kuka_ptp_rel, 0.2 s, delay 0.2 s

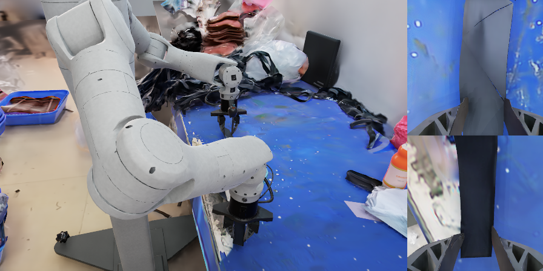R joints -66 -23 29 -104 4 52 48, 281 -295 38, -3 0 -100, 92 -39 -2, 31. L joints 58 -52 -42 -74 27 17 -74, 413 222 31, -2 -14 -99, -100 7 1, 33. Camera 75 -765 683, 19 82 -54, 97 -23 0

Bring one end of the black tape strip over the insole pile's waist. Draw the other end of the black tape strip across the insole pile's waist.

R: PTP_REL {A1 9.59, A2 -2.18, A3 -10.58, A4 -6.76, A5 -16.40, A6 1.17, A7 8.52}
R: GRIP(0.0)
L: PTP_REL {A1 -1.78, A2 1.26, A3 3.38, A4 0.03, A5 -2.99, A6 0.65, A7 1.57}
L: GRIP(0.0)
